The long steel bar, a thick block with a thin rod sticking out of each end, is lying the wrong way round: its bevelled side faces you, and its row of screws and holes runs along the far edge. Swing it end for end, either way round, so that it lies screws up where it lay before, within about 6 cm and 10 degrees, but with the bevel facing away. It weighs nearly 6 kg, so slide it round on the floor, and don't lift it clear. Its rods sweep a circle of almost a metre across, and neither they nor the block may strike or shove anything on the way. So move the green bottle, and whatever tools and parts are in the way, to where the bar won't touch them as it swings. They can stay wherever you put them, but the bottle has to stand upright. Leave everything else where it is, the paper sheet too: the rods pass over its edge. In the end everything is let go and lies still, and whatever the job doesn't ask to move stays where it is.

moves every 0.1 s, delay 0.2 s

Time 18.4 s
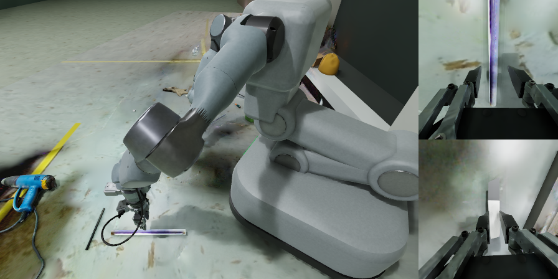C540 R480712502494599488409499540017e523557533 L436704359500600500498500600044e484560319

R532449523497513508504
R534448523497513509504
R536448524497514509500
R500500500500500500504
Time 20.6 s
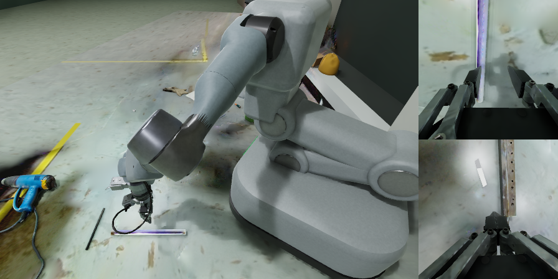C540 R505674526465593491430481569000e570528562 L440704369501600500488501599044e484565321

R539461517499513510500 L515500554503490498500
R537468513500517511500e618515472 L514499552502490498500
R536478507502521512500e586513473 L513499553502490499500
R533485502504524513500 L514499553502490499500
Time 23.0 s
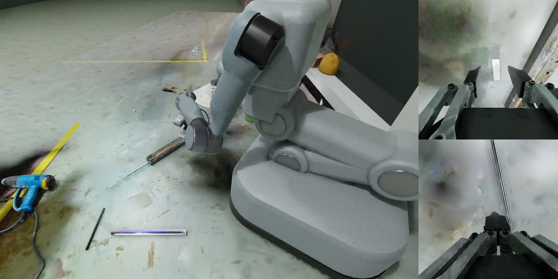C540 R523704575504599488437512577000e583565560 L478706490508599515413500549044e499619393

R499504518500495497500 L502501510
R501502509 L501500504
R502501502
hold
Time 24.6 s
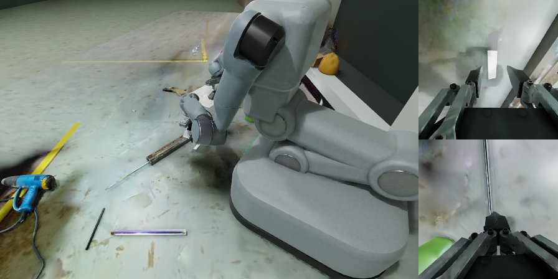C540 R520705582511599488430516570000e570569557 L480716495506599513410500544040e504619403

L501509501
L500505501
L499502501
L499501502
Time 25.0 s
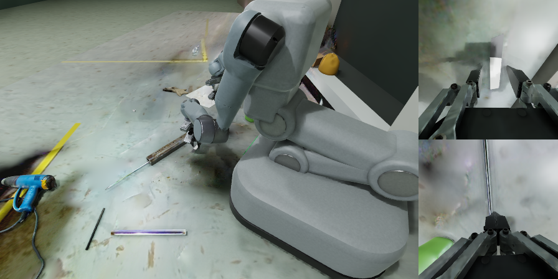C540 R520705582511599488430516570000e570569557 L480722494507599512410501544039e505619405

hold
hold
hold
hold
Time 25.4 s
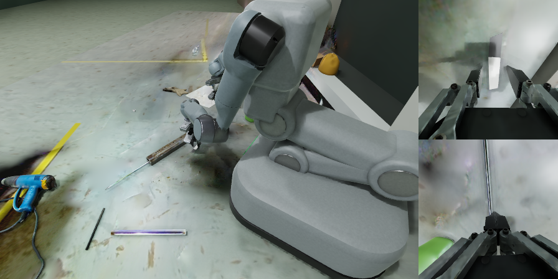C540 R520705582511599488430516570000e570569557 L480722495507599512410501544039e505619406

L501502500
L501503500
L501503499500500500492
L501502498500500500492
L501502498500501500484
L500503498499501500484
L500503497499500501484
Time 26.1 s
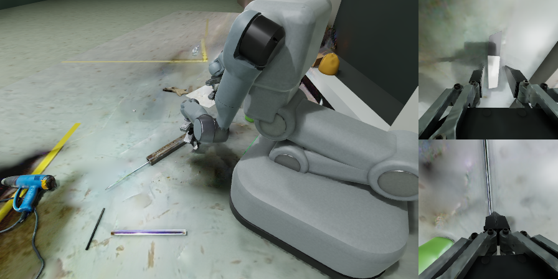C540 R520705582511599488430516570000e570569557 L480722495507599513410500544032e505619406

L499502497499500501486
L500502497500500500488
L500502497500500500489
L500502497499500500493
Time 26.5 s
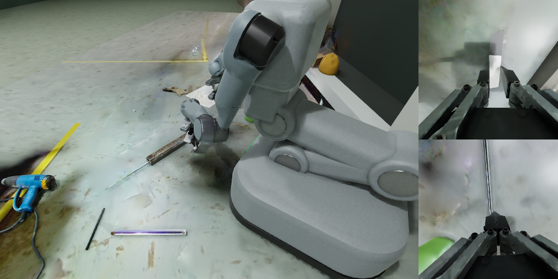C540 R520705582511599488430516570000e570569557 L480722496507599513410500544017e505619406

L500502497499500500493
L499502497499500500493
L500502497
L500502497
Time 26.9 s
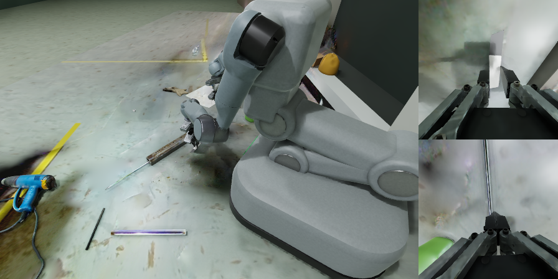C540 R520705582511599488430516570000e570569557 L480722496507599513410500544017e505619405

L499502497
L500502497
L500502497
L499502497
L500502497
L500502497
L500502497
L499502497
L500502497
L500502497
L500499496499500500505
L500495494
L502493483500502500500
L504493474501504500500
L508496458500505500500
L510497449500507500500
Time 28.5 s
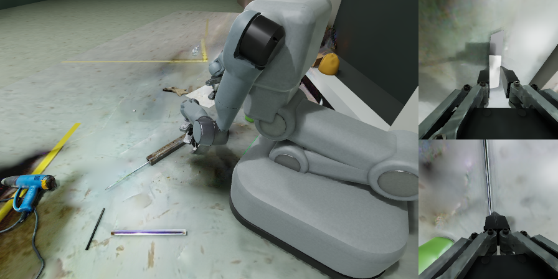C540 R520705582511599488430516570000e570569557 L480721490507599512411500545017e505620400

L512498445501507500500
L512497445501507500500
L512497446501507499500e516495449
L510497446501507500500e519493451
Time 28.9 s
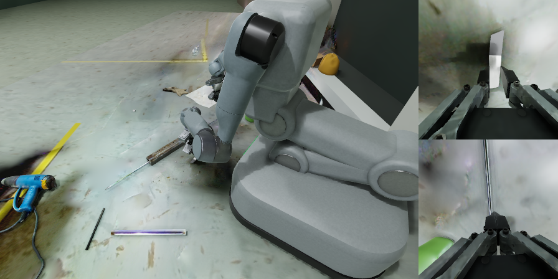C540 R520705582511599488430516570000e570569557 L483721468507599511415500553017e506620379

L511498444500506500500
L510498443500506500500
L509497445501506499500
L509497443500507499500
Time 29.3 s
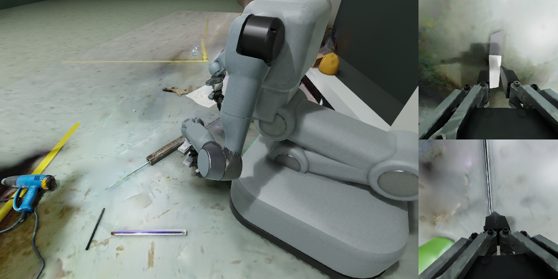C540 R520705582511599488430516570000e570569557 L487721445508599510421500561017e512616358

L509498443500507500500e514477457
L510498444500506500500e516475459
L511499442500506500500
L509498442500506500500
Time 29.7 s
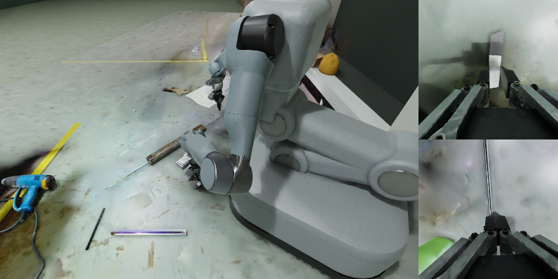C540 R520705582511599488430516570000e570569557 L490721422509599510427500568017e515606340

L510498442500506499500
L510499442500507499500
L509499441499507500500
L510499442499506500500e505466475
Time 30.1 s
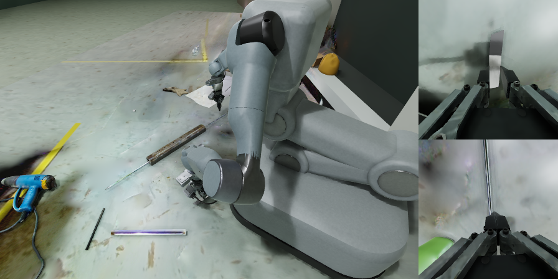C540 R520705582511599488430516570000e570569557 L493721398510599510434500575017e517593324

L509501454500505499500e506475483
L507503463499504500500
L502504480
L502504492
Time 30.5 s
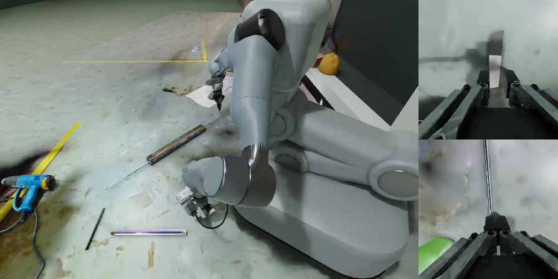C540 R520705582511599488430516570000e570569557 L497721378511599509440500580017e518581316

L500502499
hold
hold
hold
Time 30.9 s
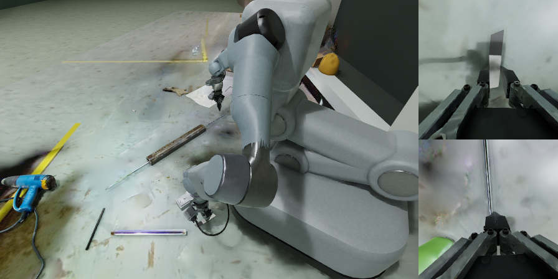C540 R520705582511599488430516570000e570569557 L497722374511599507441500581017e518579314

L500500501500500499524
L500500501500500499524
L500500501500500500518
L502500500500500500505
hold
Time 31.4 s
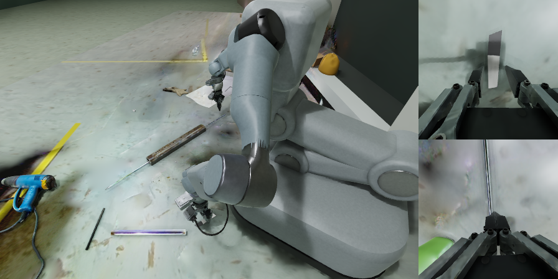C540 R520705582511599488430516570000e570569557 L496722374511599508441500581038e517579314

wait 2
L500488501
L500476502
L490471514
L484473525501500502500
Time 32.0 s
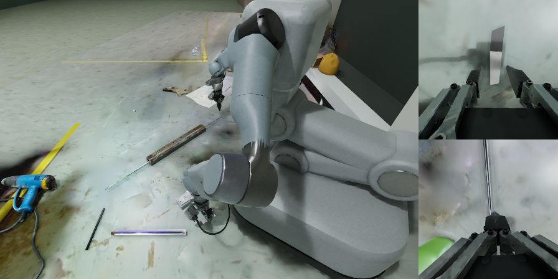C540 R520705582511599488430516570000e570569557 L498719374512599507441501581040e517578314

L474482543502500504494
L468490554502501505494
L467495562503501506491
L467496562502501505494e499544532
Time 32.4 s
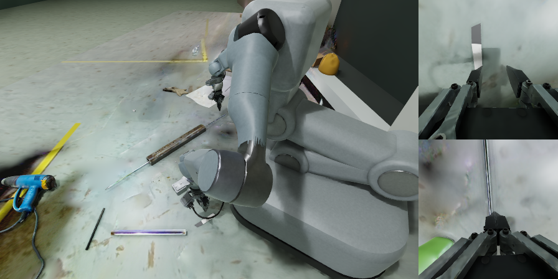C540 R520705582511599488430516570000e570569557 L492711385509599507441500581037e515579315

L467497561502501505492e497544536
L465496561502500505494
L466497558501500505491
L465497560502500505494
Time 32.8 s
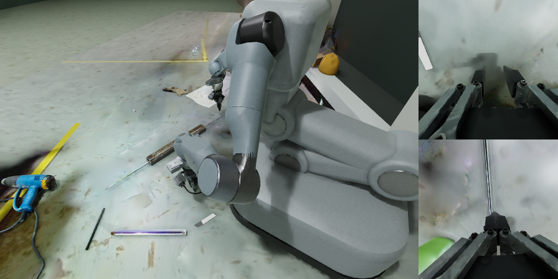C540 R520705582511599488430516570000e570569557 L480710409503600509443494582028e513596328

L466497559502500505492
L466497558501501505494
L467497558501501505491
L466497558501500505494
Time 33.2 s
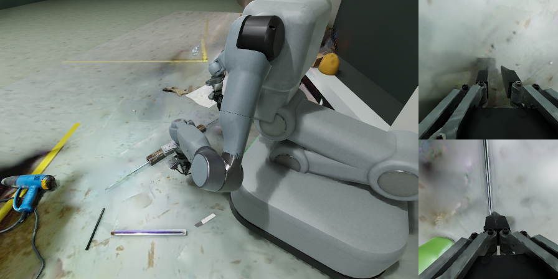C540 R520705582511599488430516570000e570569557 L467709433497599511444489582019e508609346

L467498557501500504494
L467498557501500504500
L467498554501500505500
L468498552500501505500
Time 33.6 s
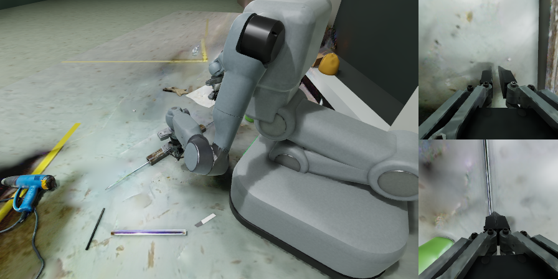C540 R520705582511599488430516570000e570569557 L455708457491599513445484582010e501616367

L474498540500500503492
L480498530500500502492
L488500513
L495499504
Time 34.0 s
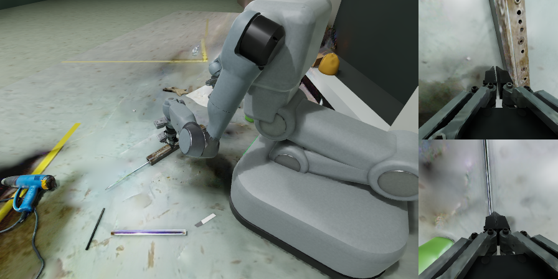C540 R520705582511599488430516570000e570569557 L445707476486598514446481582002e495617385

L497500499
L497499499
L497499499
L497499500
L498499500
L498499500
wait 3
R500510503 L500510500
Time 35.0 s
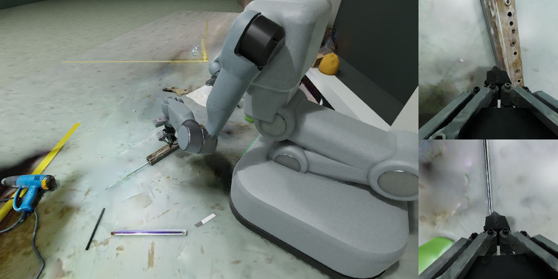C540 R520705582511599488430516570000e569569557 L443707478485598513447481582000e494616388

R499519505 L500520499
R501526504 L502528497
R501528505 L503529498
R504523502 L501524500
R506517501 L499518502
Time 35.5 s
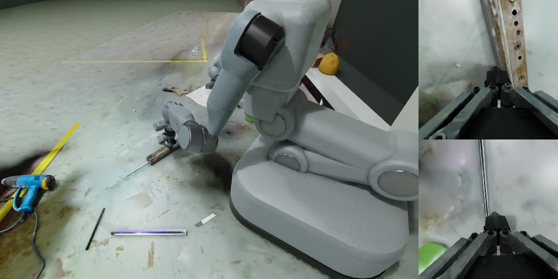C540 R520713583511599487430516569000e565575553 L442715478485598514447480582000e494617390

R505509500 L497510503e491496505
R503504498 L499506502e489495502
R501501498 L497502500
hold
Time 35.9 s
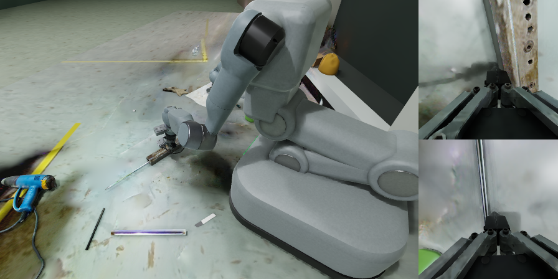C540 R522719583511599488430516570000e562580549 L442721479485598514447480582000e493616393

hold
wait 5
R502500498 L498498503
R505500496 L495496505
R506501494 L494494508
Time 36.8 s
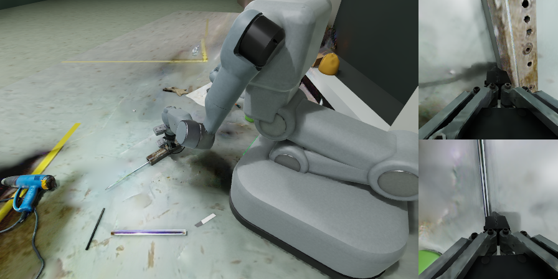C540 R522719582511599488430516570000e563580550 L441721479485598514447480582000e491615393

R506501494 L493493509
R510502490 L491492511
R514502486 L489491514e488494505
R519502481498500497500 L488491515503500502500e487493504
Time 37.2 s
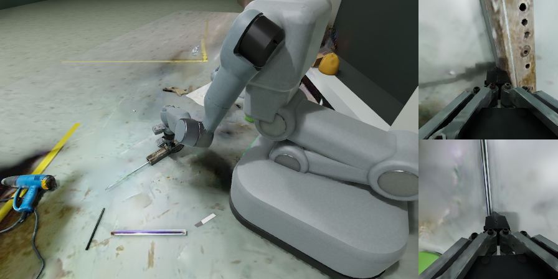C540 R523719582509599489431514571000e566578552 L441721479487598512446483583000e490615395

R522502476497501496500 L487491515504501502500
R526502470496504496500 L486491516504501502500
R529503465495506495500 L486491516504501501500
R531504460494507494500 L486491517503502502500
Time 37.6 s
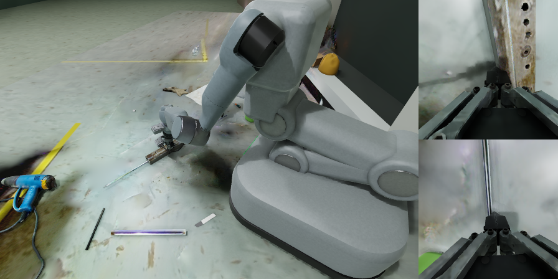C540 R526719579509599490433513573000e571576554 L440721480488599512446483583000e487613396

R532504456494507494500 L485491518503504503500
R532504454494507494500 L486491519502506504500e488492509
R530503453494507494500 L488492518501508504500e487491510
R528503452493507495500 L488492519501509505500
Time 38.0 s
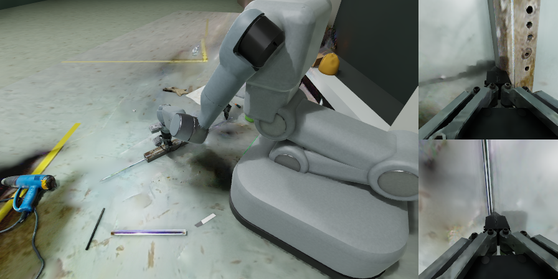C540 R536718569512598486444518581000e579574556 L437721482488598512450483585000e485612398

R500500500500500500500 L500500500500500500500
R500500500500500500500 L500500500500500500500
R496498506502505500500
R504499497
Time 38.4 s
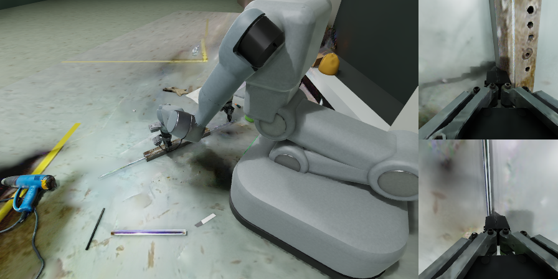C540 R538718566512598485446520582000e582574556 L437721481488599511453485587000e483610399

R500500498
hold
hold
hold
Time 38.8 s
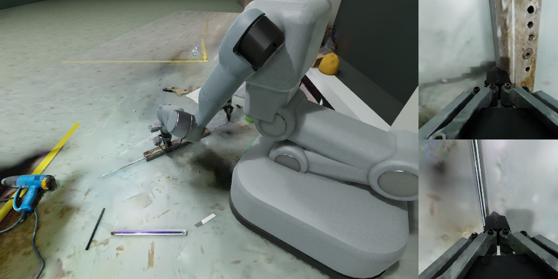C540 R538718567512598485449519584000e581574557 L437721481488599511453485587000e483611398

hold
R501500496498497499500 L499498503503499501500
R504500493496494498500 L498496506505499503500
R505500494497495498500 L497495507504499502500
R506501496 L496494509
R506501493 L495493511
R508502490 L493492513
